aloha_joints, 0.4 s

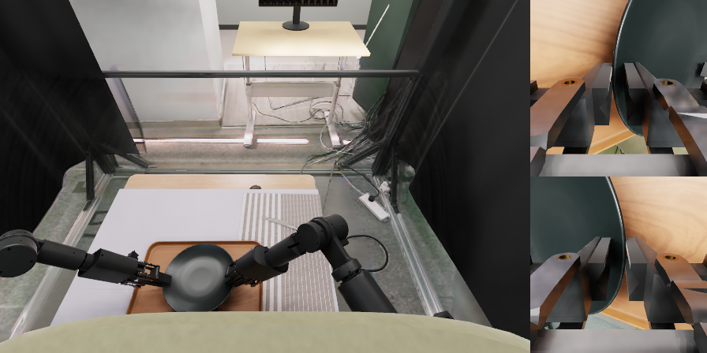R joints -79 108 63 -82 15 81 37, 387 93 56, 7 53 -85, -12 -84 -53, 12. L joints -88 -41 127 -117 -64 54 -42, 386 293 56, 8 -60 -79, 11 -79 61, 10. Torso joints 53. Base. Camera 120 0 786, 67 0 -74, 0 -100 0
[-1.540, -0.708, 2.218, -2.039, -1.114, 0.948, -0.725, 0.13, -1.379, 1.883, 1.097, -1.438, 0.268, 1.416, 0.648, 0.15, 0.053, 0.000, 0.000, 0.000]

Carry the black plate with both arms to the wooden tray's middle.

[-1.521, -0.683, 2.195, -2.027, -1.153, 0.933, -0.689, 0.05, -1.342, 1.878, 1.043, -1.388, 0.290, 1.381, 0.700, 0.08, 0.053, 0.000, 0.000, 0.001]
